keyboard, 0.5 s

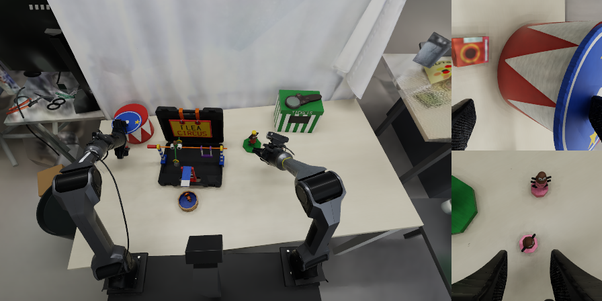R 201 864 521, 21 87 45, 90 0 -43, 36. L -442 847 618, -1 73 68, 1 -68 73, 99. Camera 950, 0 84 54, 100 0 0

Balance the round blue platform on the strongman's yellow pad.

R> x1 L> a1 r1 s1 i1 q1 x1
